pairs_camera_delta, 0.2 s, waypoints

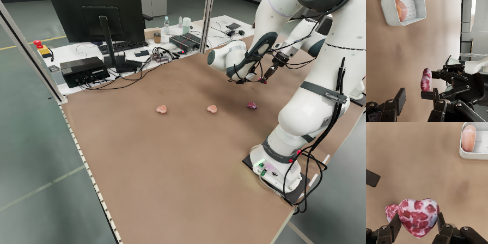R 510 -261 1009, -37 69 63, 60 -34 72, 60. L 419 -276 971, 82 10 57, 46 -71 -54, 46. Camera 673, 8 -66 -75

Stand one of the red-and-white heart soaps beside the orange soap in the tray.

R: position x=-8 y=+3 z=-6 rotation rx=+0.0 ry=-0.6 rz=+0.0 grip=-40 | L: position x=+3 y=+3 z=-2 rotation rx=+1.5 ry=+1.5 rz=-1.2 grip=+1
